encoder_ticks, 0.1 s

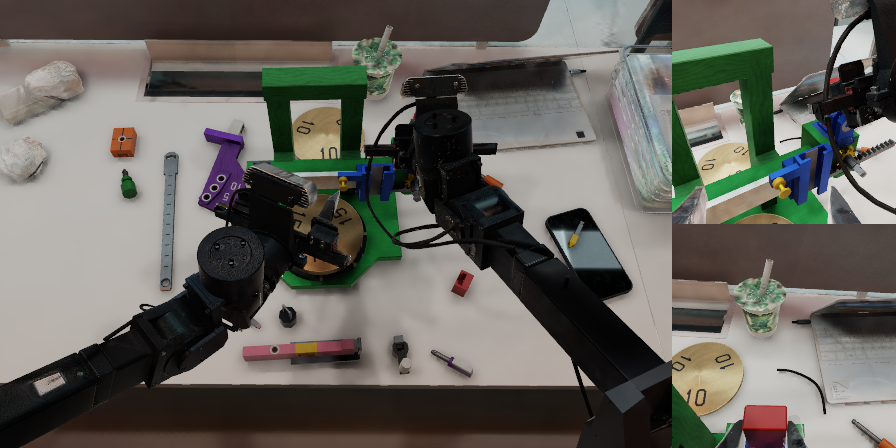R joints 29 110 91 -7 20 9, 526 -76 236, 89 13 -44, 14 -99 0, 19. L joints -41 80 51 21 -22 -3, 376 60 274, 93 -33 -18, -33 -94 3, 55. Camera 17 -5 862, 48 4 -88, 11 -99 1
2380,3301,3083,1965,2271,2154,19,1585,2959,2627,2282,1803,2009,55

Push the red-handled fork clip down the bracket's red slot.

2382,3306,3078,1973,2275,2150,4,1585,2959,2627,2282,1803,2009,54
